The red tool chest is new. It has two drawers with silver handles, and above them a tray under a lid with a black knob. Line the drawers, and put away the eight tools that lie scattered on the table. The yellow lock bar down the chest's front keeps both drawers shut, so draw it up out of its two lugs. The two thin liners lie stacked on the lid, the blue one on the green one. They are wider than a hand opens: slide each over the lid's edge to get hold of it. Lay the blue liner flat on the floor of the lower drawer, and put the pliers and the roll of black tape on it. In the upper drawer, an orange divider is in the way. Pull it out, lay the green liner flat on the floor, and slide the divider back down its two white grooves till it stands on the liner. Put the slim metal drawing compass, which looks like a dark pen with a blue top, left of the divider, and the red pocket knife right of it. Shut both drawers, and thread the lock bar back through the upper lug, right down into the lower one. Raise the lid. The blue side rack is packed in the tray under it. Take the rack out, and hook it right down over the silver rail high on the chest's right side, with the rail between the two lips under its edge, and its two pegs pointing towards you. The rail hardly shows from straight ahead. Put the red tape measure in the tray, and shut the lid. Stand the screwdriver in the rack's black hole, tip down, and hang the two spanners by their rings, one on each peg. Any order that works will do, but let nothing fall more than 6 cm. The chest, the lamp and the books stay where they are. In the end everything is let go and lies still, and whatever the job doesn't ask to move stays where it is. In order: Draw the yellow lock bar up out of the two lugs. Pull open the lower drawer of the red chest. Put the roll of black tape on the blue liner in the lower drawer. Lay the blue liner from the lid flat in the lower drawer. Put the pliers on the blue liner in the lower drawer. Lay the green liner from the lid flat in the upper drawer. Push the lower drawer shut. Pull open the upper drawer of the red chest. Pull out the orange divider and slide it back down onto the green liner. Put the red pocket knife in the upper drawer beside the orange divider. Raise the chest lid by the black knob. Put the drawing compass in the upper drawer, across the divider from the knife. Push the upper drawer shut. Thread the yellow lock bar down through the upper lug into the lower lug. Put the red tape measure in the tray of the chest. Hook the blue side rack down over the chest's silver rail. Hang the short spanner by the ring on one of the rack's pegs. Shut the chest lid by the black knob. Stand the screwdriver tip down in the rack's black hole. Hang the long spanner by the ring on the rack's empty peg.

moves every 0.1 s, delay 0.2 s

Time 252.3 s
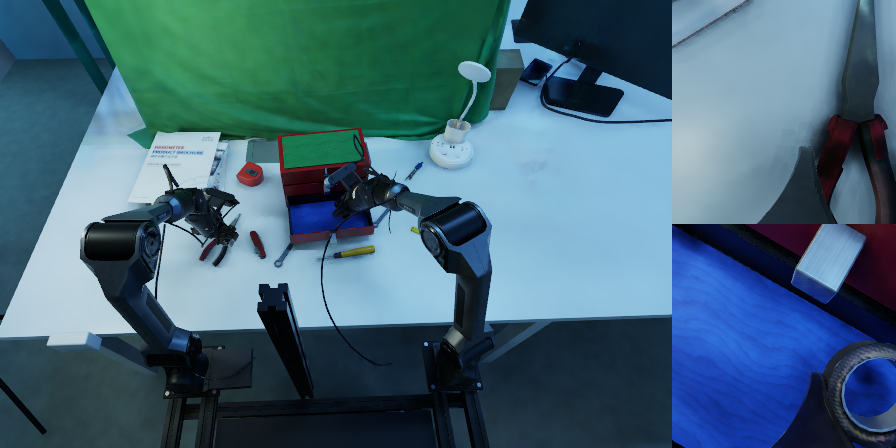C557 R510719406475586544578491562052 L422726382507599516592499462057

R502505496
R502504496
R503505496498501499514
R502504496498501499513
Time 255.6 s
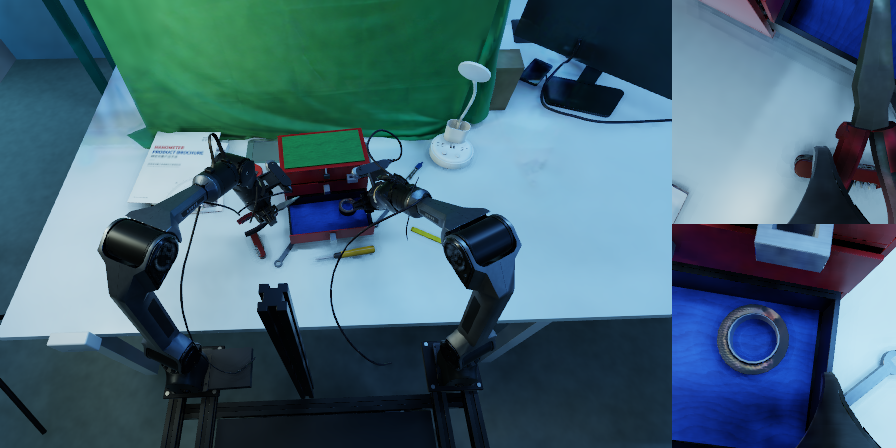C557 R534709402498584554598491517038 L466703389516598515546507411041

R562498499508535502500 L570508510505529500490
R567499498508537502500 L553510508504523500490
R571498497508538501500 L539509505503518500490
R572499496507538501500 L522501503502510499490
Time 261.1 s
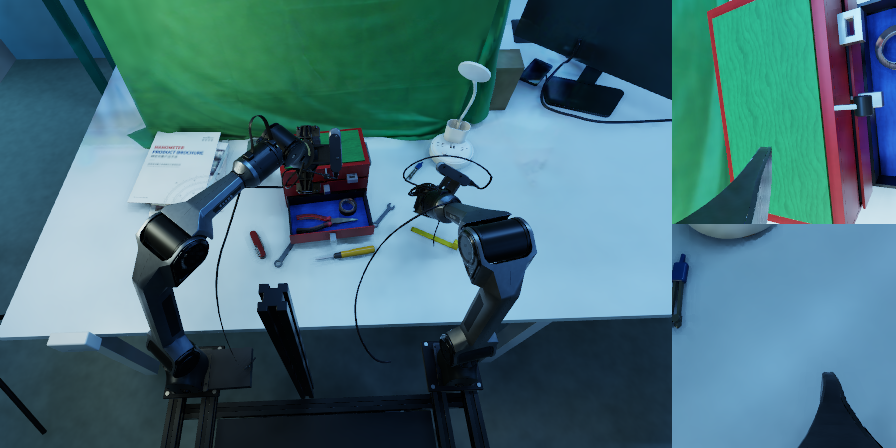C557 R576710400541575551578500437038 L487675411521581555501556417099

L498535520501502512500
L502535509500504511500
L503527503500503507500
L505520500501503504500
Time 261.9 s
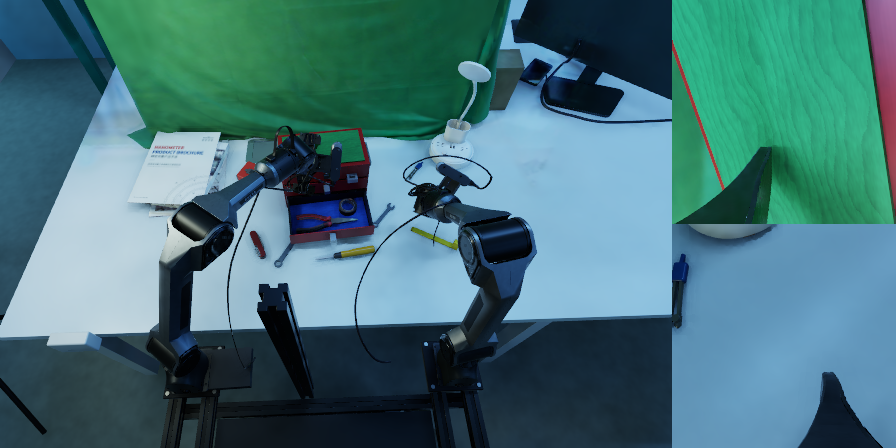C557 R576710400541575551578500437038 L483695420507583556488556418099

L504503496
L504503495
L504503495
L504503495
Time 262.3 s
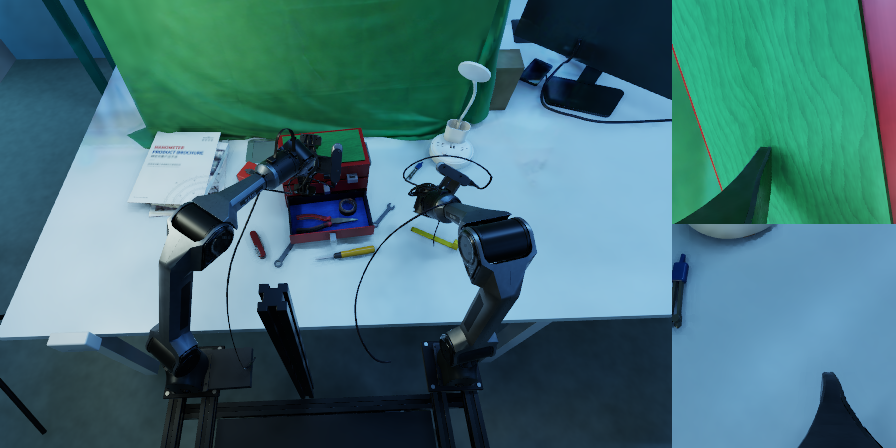C557 R576710400541575551578500437038 L484695420507582557488558419099

L504503495
L503503496
L503502496
L502502497
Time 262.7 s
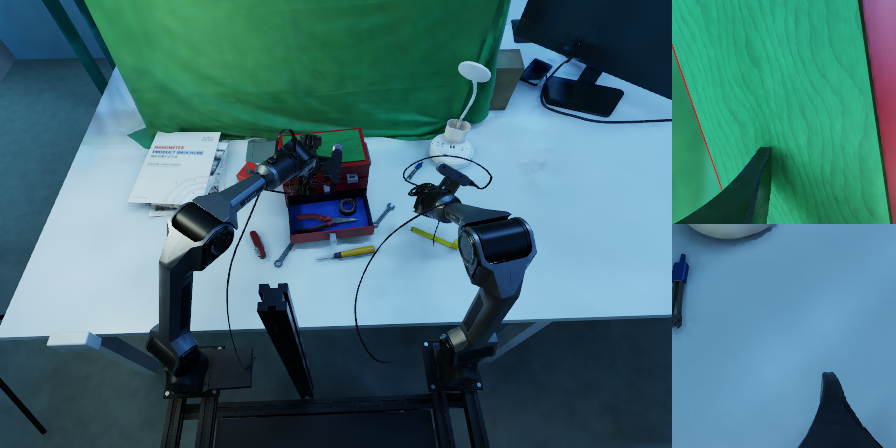C557 R576710400541575551578500437038 L484695420507582557488558419099

L501502497
L501502498
L500502499
L500502499
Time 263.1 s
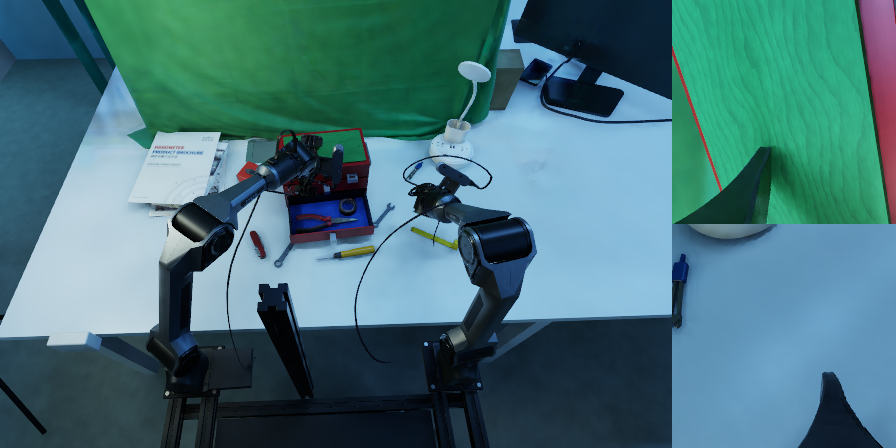C557 R576710400541575551578500437038 L485695420507582557488558419099

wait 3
L500503494
L501504489
L502504482
L501504479
L501504478
L501504479
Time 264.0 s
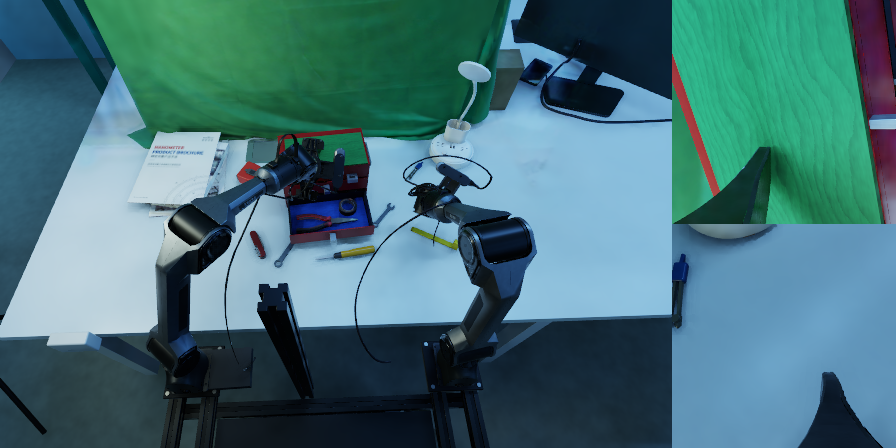C557 R576710400541575551578500437038 L486695415509581557487558420100

L500503482
L499503484
L498504490
L497504496
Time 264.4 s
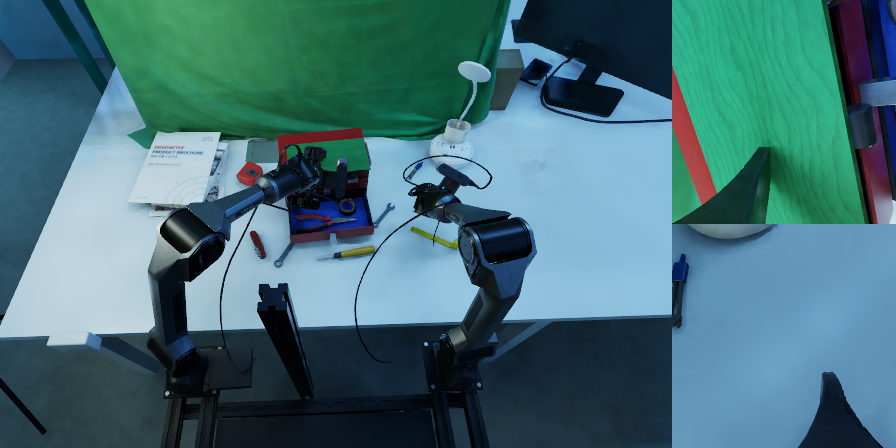C557 R576710400541575551578500437038 L488695408509581557487558420100

L496504500
L496504501
L495496501
L496488501
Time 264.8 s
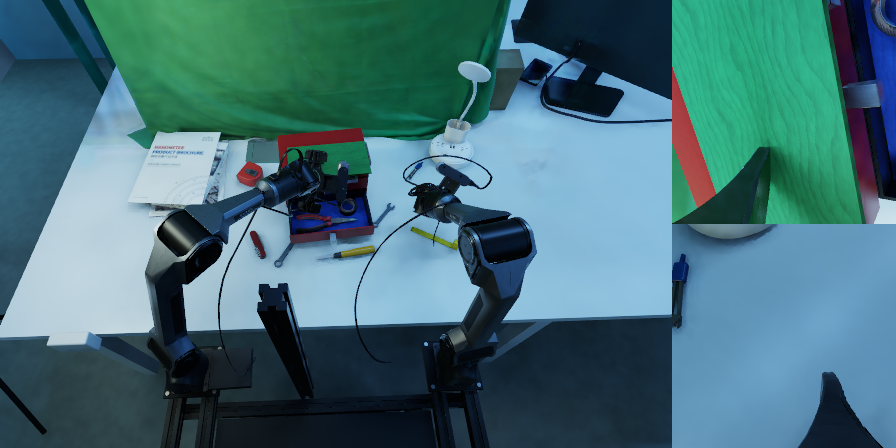C557 R576710400541575551578500437038 L488695407509581558487558420100

L496481501
L496475501
L497477503
L499479506502499498500
L501480508504499497500
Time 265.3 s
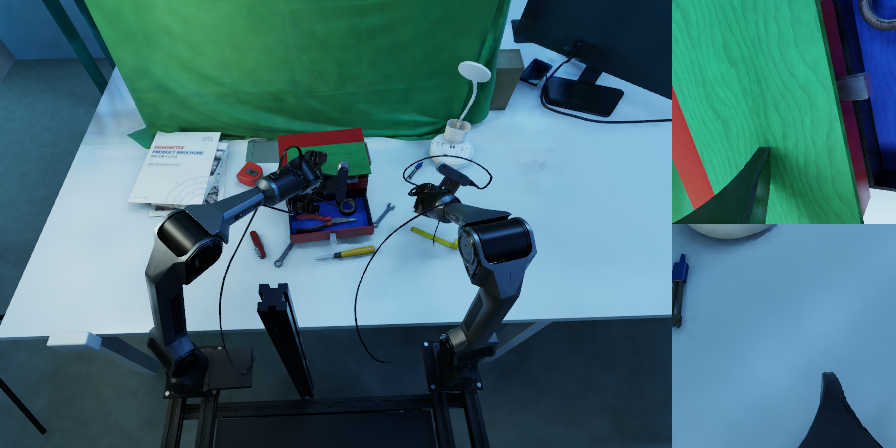C557 R576710400541575551578500437038 L486694405505584554486554417100

L501480508504499496500
L502480509505500496500
L502480509505500496500
L501482508504500497500
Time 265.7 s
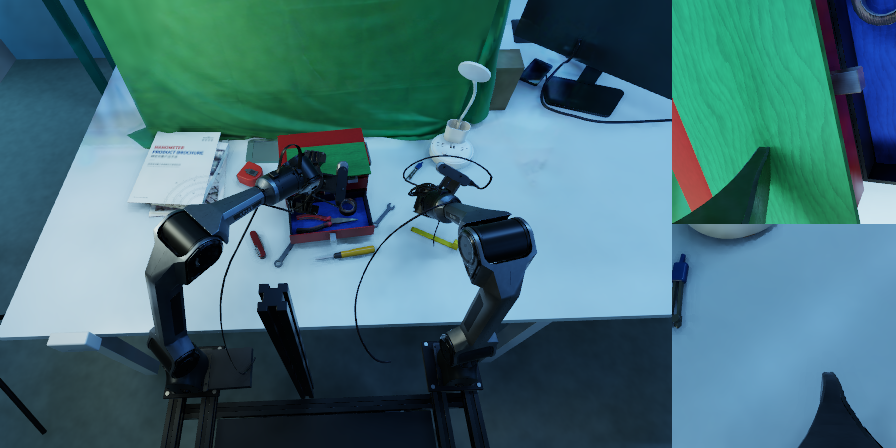C557 R576710400541575551578500437038 L486693405505585553486553417100

L500486507504500497500
L499491505502500498500
L499496503
L500499502
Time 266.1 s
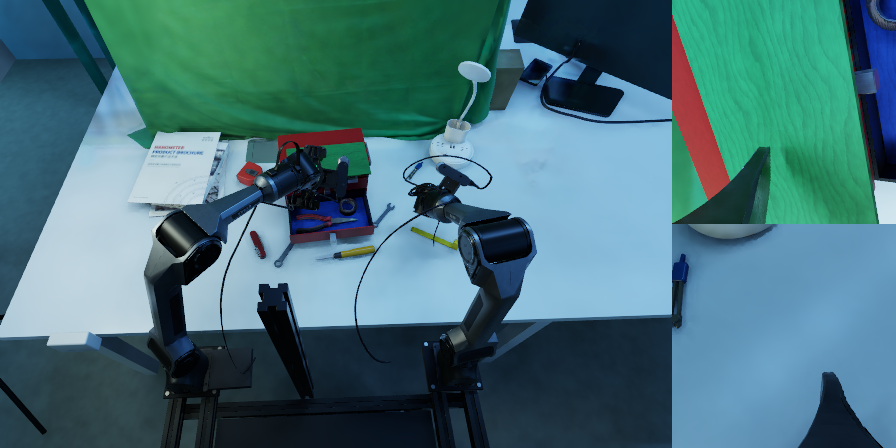C557 R576710400541575551578500437038 L487690406507583555487556418100

L500499501
hold
hold
L500500500500503498460
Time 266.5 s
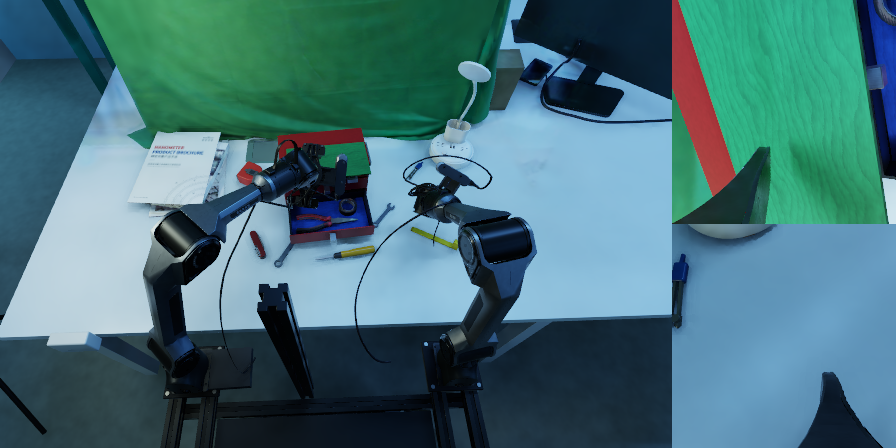C557 R576710400541575551578500437038 L486690407507583556487556418100

L499500500500506496460
L499502499505512490460
L499505497509515486464
L500505497514516482477
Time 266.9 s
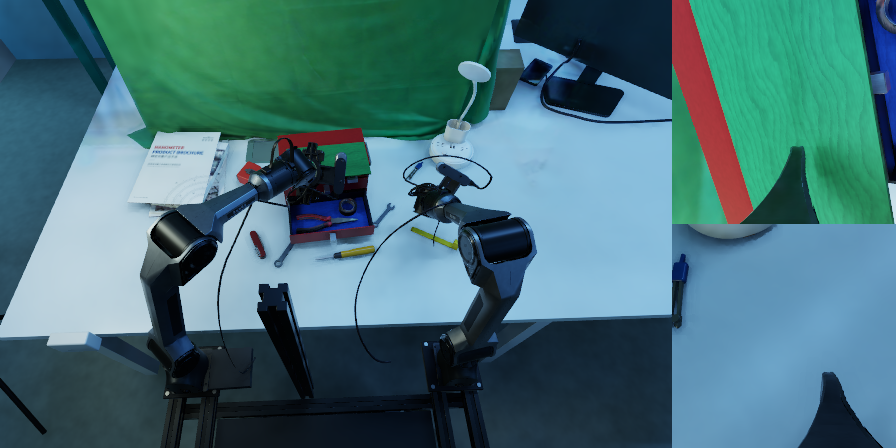C557 R576710400541575551578500437038 L486688407519580558485560422045

L501503497517515481492
L501501498521512482500
L501500498524509483500
L501499497526506485500
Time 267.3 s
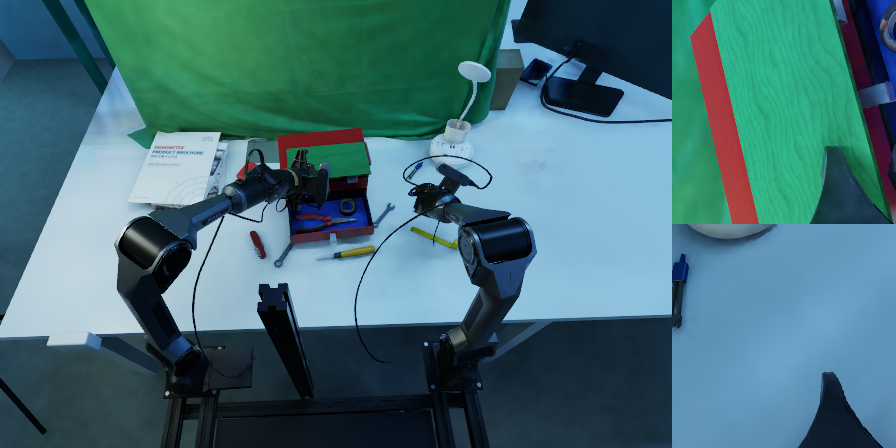C557 R576710400541575551578500437038 L486689406544560567488577438030

L499499497528503488500
L498498498529499491500
L498500499529497493500
L499504498528495497500
